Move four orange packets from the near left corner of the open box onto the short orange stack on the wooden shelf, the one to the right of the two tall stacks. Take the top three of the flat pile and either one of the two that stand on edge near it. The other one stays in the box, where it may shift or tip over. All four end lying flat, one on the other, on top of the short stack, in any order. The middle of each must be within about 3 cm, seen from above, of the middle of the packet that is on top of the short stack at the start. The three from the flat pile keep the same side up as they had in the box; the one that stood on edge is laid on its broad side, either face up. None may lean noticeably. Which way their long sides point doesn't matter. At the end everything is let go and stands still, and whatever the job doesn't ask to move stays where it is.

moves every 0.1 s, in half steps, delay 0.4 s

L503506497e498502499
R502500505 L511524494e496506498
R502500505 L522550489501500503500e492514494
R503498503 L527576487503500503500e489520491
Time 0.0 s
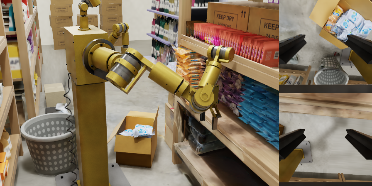C520 R588670586503600501536500407092e565618540 L477671802501600501540501409091e437624824

R501500503 L531600487507502503500e484526487
L530622491510506502500e480530485
L528640496513512499500e475536483
L517650501518520499500e472538480
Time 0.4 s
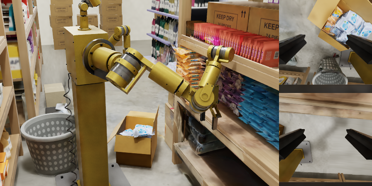C520 R588670586504600501536500407092e565618540 L481678800501600502542501409091e436626823

L505656498520528499500e470538479
L497654492518536499500e468538478
L486646486518542499500e464536477
L476634475515544500500e466534477
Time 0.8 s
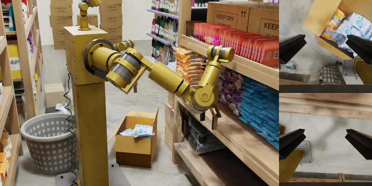C520 R588670586503600501536500407092e565619540 L490703799504599510537508407091e432632820

L468616463511544500500e467528480
L465594460506540500500e469522485
L468570463504532502500e475516487
L477540477502518501500e486510492
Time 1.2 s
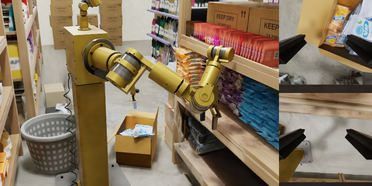C520 R588670586503600501536500407092e565619540 L492733797512597521512520403091e426639815

L489516491500508500500e494504498
L496504500
hold
hold
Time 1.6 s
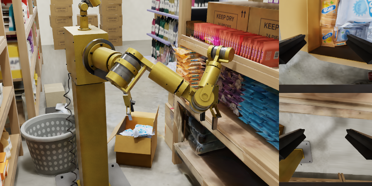C520 R588670586503600501536500407092e565619540 L487750789518596522487524404091e421644812

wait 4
L499512497e504504495
L500542496499498502500e512508487
L498578495e518514477
L499604497499498502500e522518468
L496614505e526520463
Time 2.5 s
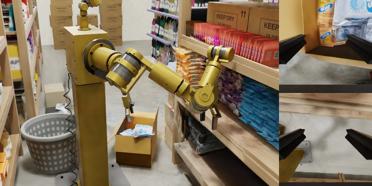C520 R588670586503600501536500407092e565619540 L487752788518596521485524404091e420644812

L499606513e526520463
L502590520503502499500e523518464
L505568519e517514470
L504540512e513510479
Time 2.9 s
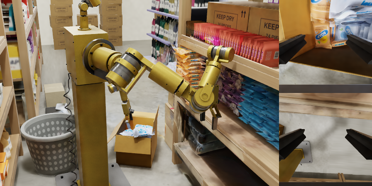C520 R588670586503600501536500407092e565619540 L485769788517597520485523404091e423647808

L503514503e506504492
hold
hold
hold
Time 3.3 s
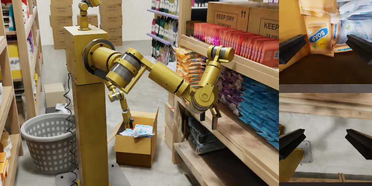C520 R588670586503600501536500407092e565619540 L486786791517596521485524404091e427650801

hold
L500502500
L500504500
L500504500500502500500
L500506500
L500506500
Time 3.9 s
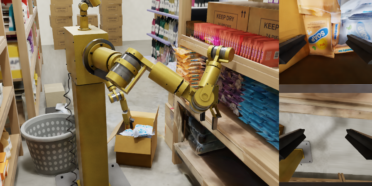C520 R588670586503600501536500407092e565619540 L486787792517596521485524404091e427650800

L500504500
L500504500
L500506500
L500506500
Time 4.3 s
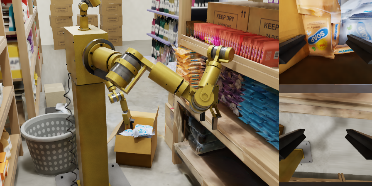C520 R588670586503600501536500407092e565619540 L486788792517596521485524404091e427651800

L500504500
L500506500
L499506502
L500504500
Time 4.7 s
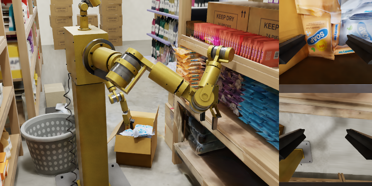C520 R588670586503600501536500407092e565619540 L486789792518596521484524404091e428651799

L500504500
L500506500
L498506499
L498506499
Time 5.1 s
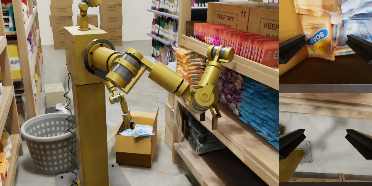C520 R588670586503600501536500407092e565619540 L486790792518596521485524404091e428651799

L500506500
L500504500
L500504500
L500506500503500499500
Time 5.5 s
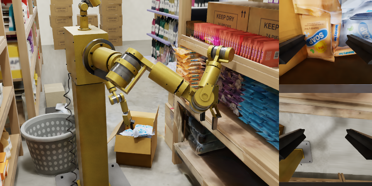C520 R588670586503600501536500407092e565619540 L487791792518596521484524404091e428652798

L500500500500500500500
L500500500500500500500
hold
hold
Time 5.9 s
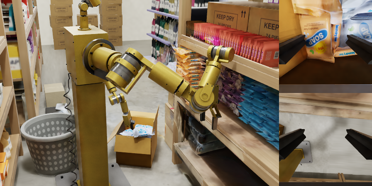C520 R588670586503600501536500407092e565619540 L487791792518596522485524404091e428652797

L498502495
L496504488
L494502478
L492502471
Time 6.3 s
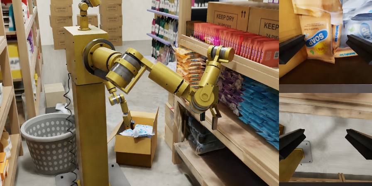C520 R588670586503600501536500407092e565619540 L487792792518596522485525404092e428652797

L491502470
L492502471
L494496482
L497488492
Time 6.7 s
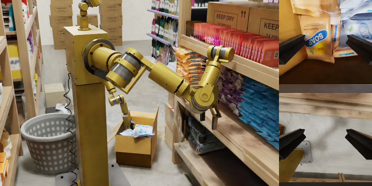C520 R588670586503600501536500407092e565619540 L487792791518596523485526405092e428653795

L511470531
L526454563
L522468552
L511488522
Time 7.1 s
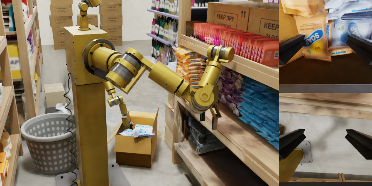C520 R588670586503600501536500407092e565619540 L485791785518596522484525404092e428653795

hold
hold
L500512500e503504493
L500530500e508510480
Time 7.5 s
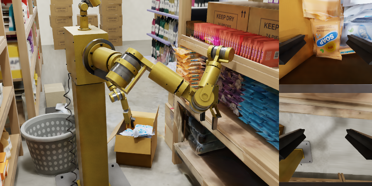C520 R588670586503600501536500407092e565619540 L488786793518596522485525404092e428650801

L502534501e508512475
L503518499e506506485
L501504498
hold
hold
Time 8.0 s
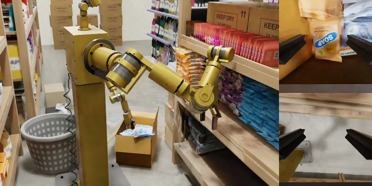C520 R588670586503600501536500407092e565619540 L488789793518596522484524404092e429651799

hold
L499508502
L501518503497500501500
L500514500
L501506503
L502502501500500500460
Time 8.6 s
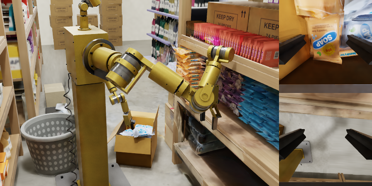C520 R588670586503600501536500407092e565619540 L488791793518596522484525404092e429652797

L500500500500500500460
L500500500500500500460
L499500502502500501460
L500500500500500500460
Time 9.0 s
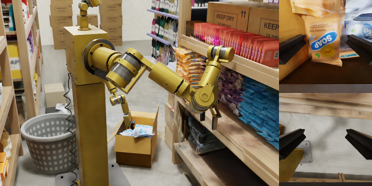C520 R588670586503600501536500407092e565619540 L488793793517596521485523404087e430652796

L501500498500500500460
L507454503
L514406502
L527386503
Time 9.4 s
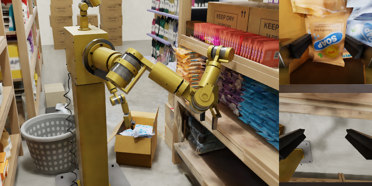C520 R588670586503600501536500407092e565619540 L488793793517596521485524404070e430652797

L529388503
L526386500
L522386500
L517396496499490497490
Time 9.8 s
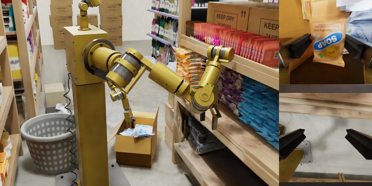C520 R588670586503600501536500407092e565619540 L489782792516596521484524404070e430648803

L513408490499482497490
L513426473500472500490
L519440458500464500490
L525448445499464497490
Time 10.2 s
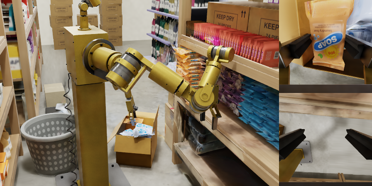C520 R588670586503600501536500407092e565619540 L493759792516596521486524404070e431641811

L524450441499464497490
L523454440498464499490
L523454438498464499490
L523454438498464499490
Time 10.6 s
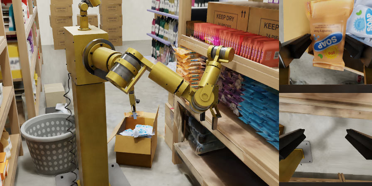C520 R588670586503600501536500407092e565619540 L494744788511596526508525404070e437640809

L524456436498466499490
L524456436500464500490
L522456436500464500490
L521458433499464497490
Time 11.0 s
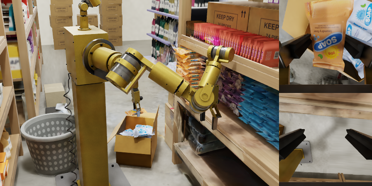C520 R588670586503600501536500407092e565619540 L497735777503596528535525410070e447641798

L520458437499464497490
L520458437500464500490
L520458435500464500490
L520458435498464499490
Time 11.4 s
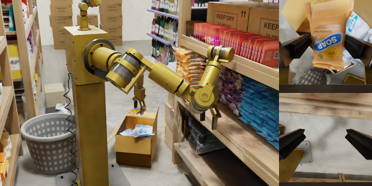C520 R588670586503600501536500407092e565619540 L501726765496596528559525423070e458641785

L520458437498464499490
L519458434500464500490
L519458434500464500490
L519460434498464499490
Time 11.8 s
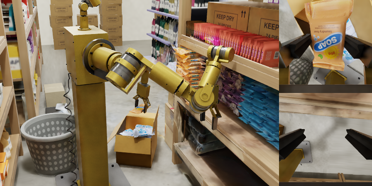C520 R588670586503600501536500407092e565619540 L504718753488596526578525443070e466637772

L519460434498464499490
L522454425500472500490
L526446416500480500490
L518464445501490498490e522448457
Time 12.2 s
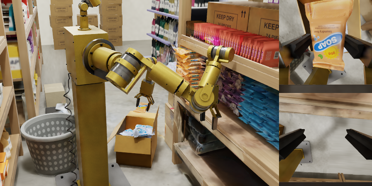C520 R588670586503600501536500407092e565619540 L507710741482596521591525467070e473630760

L508484482e510476491
L504496506
hold
hold
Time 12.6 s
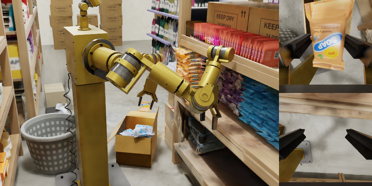C520 R588670586503600501536500407092e565619540 L511702726478596517596525485070e478621748

hold
R497504512501496498500e500502506
R487516542500488494500e499508519
R470528583502474490500e496514535
R448536617506462485500e493520549
R421538638509454484500e490522556
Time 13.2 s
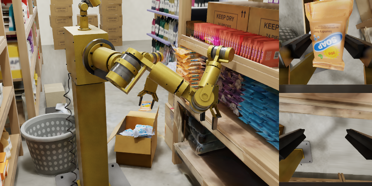C520 R588670586504600501536500407092e565619541 L511700724478596517596524485070e479618747

R395534645512448486500e489520563
R377526640516446487500e488516560
R372518616515452491500e489512554
R388512584511460494500e492506546
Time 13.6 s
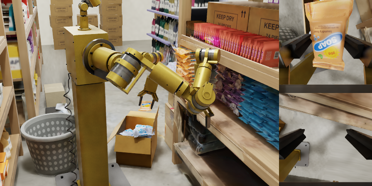C520 R580676605512599505554498416092e564622547 L511700724478596517596524485070e479618747

R427504550508474497500e495504528
R470500520503490499500e497502512
R493500506
hold
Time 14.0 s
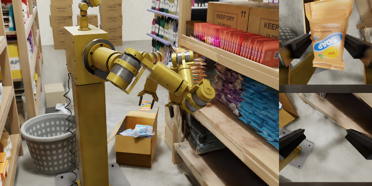C520 R557682630515597520579500439092e562625558 L511700725478596517596524486070e479618747

hold
hold
R492502518504498502500e499502508
R468508571509494504500e492502536
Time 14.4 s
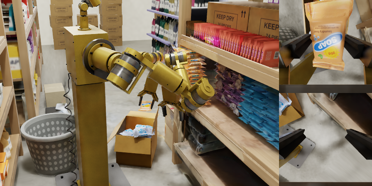C520 R551682635514596523584501445092e561625562 L511700725478596517596524486070e479618747

R436514634516488504500e482502575
R406518682519480501500e471496607
R387520702521472496500e462488625
R377518704522468489500e454480628
R377512687522466483500e447472623
R389506660522468479500e448468606
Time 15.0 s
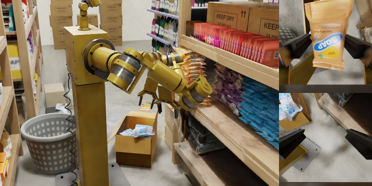C520 R542685654511594532587507451092e558625571 L511700725478596517596524486070e479618747

R413500622518472482500e456470581
R444498572512482487500e471480549
R478496528505494493500e486490523
R493498506
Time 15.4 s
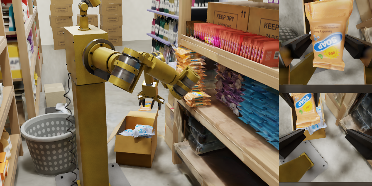C520 R520689694510586549596505471092e550622594 L511700725478596517596524486070e479618747

hold
hold
hold
R502520516e490508503
